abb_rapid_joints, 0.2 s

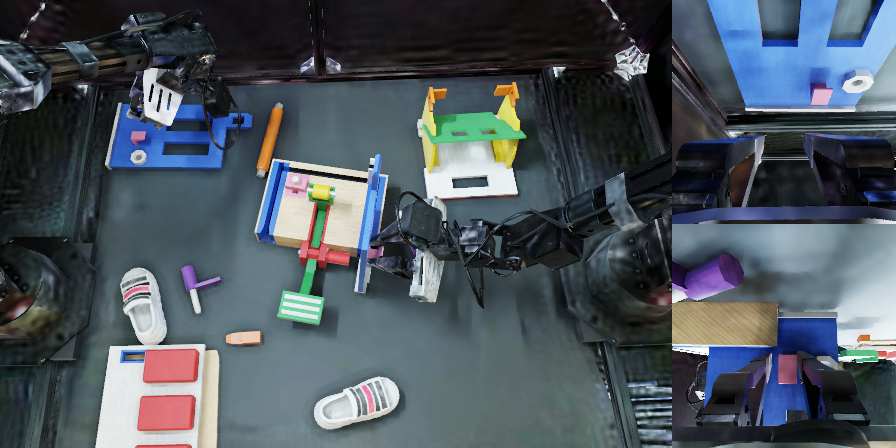R joints -3 5 60 16 -37 -9, 47 -82 64, 20 84 -50, -98 22 -2, 23. L joints 47 25 8 31 87 38, 324 321 81, 5 68 -73, -100 6 -2, 29. Camera -231 -17 837, 39 0 -92, -3 -100 -1
T_ROB_R: MoveAbsJ [-2.7,5.4,59.8,16.1,-36.7,-8.6], vmax, fine, tool0;
T_ROB_R: g_MoveTo 23.2;
T_ROB_L: MoveAbsJ [46.9,25.2,8.2,31.2,87.3,38.3], vmax, fine, tool0;
T_ROB_L: g_MoveTo 28.6;

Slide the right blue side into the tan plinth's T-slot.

T_ROB_R: MoveAbsJ [-6.8,4.6,60.9,10.6,-36.1,-5.4], vmax, fine, tool0;
T_ROB_R: g_MoveTo 22.3;
T_ROB_L: MoveAbsJ [47.1,26.6,8.1,31.9,88.0,38.5], vmax, fine, tool0;
T_ROB_L: g_MoveTo 29.2;
